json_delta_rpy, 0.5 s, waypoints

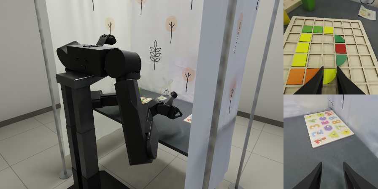R 332 -300 114, 82 -34 -45, -39 -92 0, 38. L 459 148 22, 79 18 -59, 29 -95 9, 23. Camera -559 -776 589, 72 60 -34, 64 -77 0

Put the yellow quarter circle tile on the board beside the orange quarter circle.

{"right": {"position": {"x": 0.1, "y": 0.2, "z": -0.2}, "rotation": {"roll": -0.1, "pitch": 0.0, "yaw": 0.1}}, "left": {"position": {"x": -2.0, "y": 5.8, "z": -1.7}, "rotation": {"roll": 0.4, "pitch": 0.7, "yaw": 1.3}, "grip": 0.17}}
